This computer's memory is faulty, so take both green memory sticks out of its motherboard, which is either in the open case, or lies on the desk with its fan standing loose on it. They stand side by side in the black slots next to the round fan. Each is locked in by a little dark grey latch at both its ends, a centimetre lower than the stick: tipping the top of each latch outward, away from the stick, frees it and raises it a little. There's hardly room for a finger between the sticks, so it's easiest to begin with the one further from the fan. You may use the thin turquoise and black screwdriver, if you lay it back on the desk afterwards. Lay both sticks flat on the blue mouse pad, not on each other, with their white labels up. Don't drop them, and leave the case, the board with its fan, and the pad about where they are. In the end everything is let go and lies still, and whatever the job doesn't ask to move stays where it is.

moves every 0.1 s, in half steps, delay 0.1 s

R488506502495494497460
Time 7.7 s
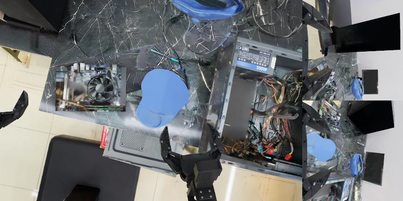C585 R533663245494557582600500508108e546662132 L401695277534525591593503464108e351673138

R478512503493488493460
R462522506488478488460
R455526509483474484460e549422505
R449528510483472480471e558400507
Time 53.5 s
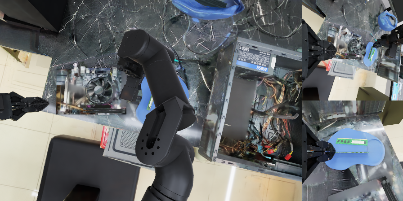C585 R519727281541590486415544530002e515625229 L425705256570571511516500401000e319662196

R492508501500500500507
R491502509
R482504513
R475504512
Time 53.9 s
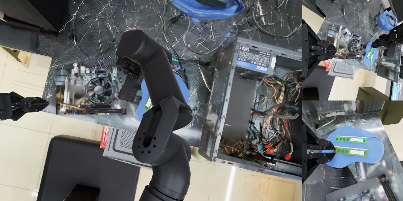C585 R517729281541590485415544530009e514626229 L425705256570571511516500401000e319662196

R481482511
R489460508e514490496
R496430511e529468494
R496414511
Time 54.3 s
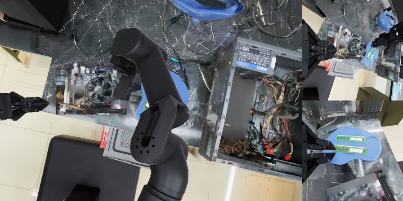C585 R514726281542589485415545529009e514626229 L425705256570571511516500401000e319662196

R500404512
R504402512
R502438510
R502472510
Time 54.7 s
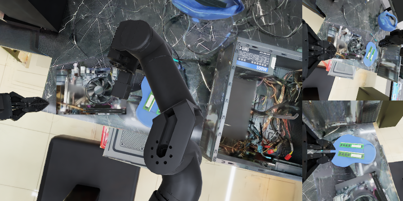C585 R514710282541590485415544529009e519617228 L425705256570571511516500401000e319662196

R503492506
R503492506
R503492506
R503494506
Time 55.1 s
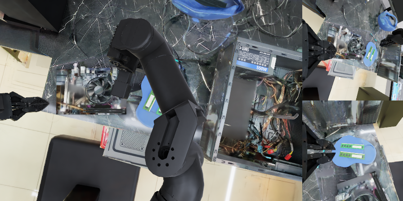C585 R514708282541590485415544529009e519616227 L425705256570571511516500401000e319662196

R501496504
hold
hold
hold
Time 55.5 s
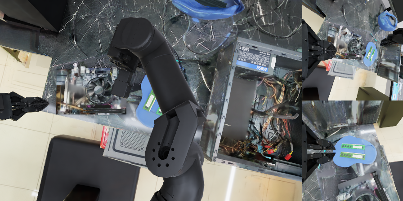C585 R514708283541590486415544530009e519616227 L425705256570571511516500401000e319662196

hold
hold
hold
hold
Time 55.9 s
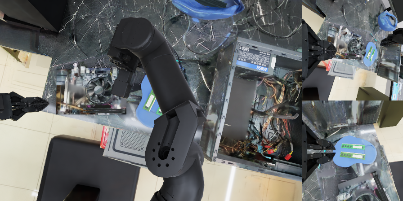C585 R514708283541590486415544530009e519616227 L425705256570571511516500401000e319662196

hold
hold
hold
hold
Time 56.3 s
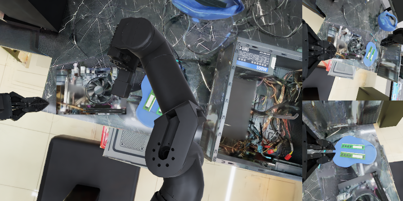C585 R514708283541590486415544530009e519616227 L425705256570571511516500401000e319662196

hold
hold
hold
hold
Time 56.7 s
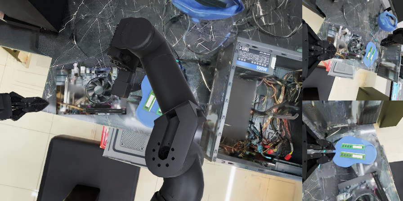C585 R514708283541590486415544530009e519616227 L425705256570571511516500401000e319662196

done
